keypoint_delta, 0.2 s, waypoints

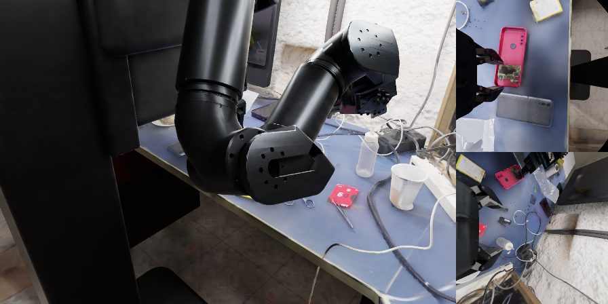R 277 318 715, 13 68 72, 99 -6 -12, 88. L 4 478 904, 0 100 -1, -73 0 69, 53. Camera 516, 0 51 86, 100 0 0

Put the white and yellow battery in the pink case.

R486512500481518469473515502 L510490527499500490506500513
